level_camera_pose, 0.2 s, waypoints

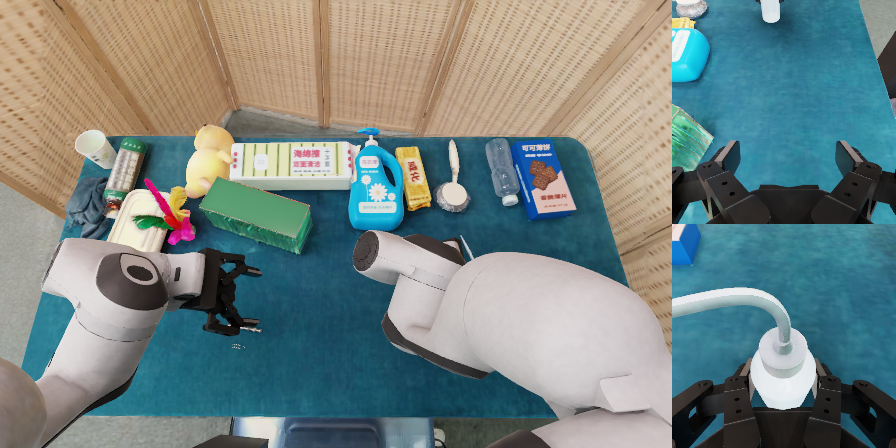R 278 813 204, 71 71 2, 3 0 -100, 46. L -156 711 148, 67 75 2, 3 0 -100, 85. Camera 871, 0 92 39, 100 0 0
R570703301571571502503500400046 L461678287567575502503500400085

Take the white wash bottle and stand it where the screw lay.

R569703301570571502503500400076 L461678287566575502504500400085
